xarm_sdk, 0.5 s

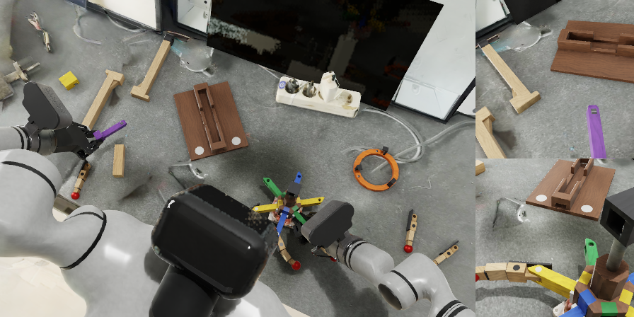R 282 -60 53, 24 59 -77, 93 -37 1, 12. L 189 420 126, 55 -9 -83, -42 -89 -18, 17. Camera 2 -65 1013, 32 19 -93, 51 -86 0
right.set_servo_cartesian([282.2, -59.9, 53.1, 178.9, -39.3, 69.2])
right.set_gripper_position(154)
left.set_servo_cartesian([189.3, 420.2, 126.0, -167.7, -31.5, -31.5])
left.set_gripper_position(223)

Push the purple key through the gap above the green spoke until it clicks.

right.set_servo_cartesian([282.1, -59.6, 53.3, 178.9, -39.4, 69.2])
right.set_gripper_position(0)
left.set_servo_cartesian([215.6, 371.8, 130.8, -165.3, -29.1, -42.7])
left.set_gripper_position(0)
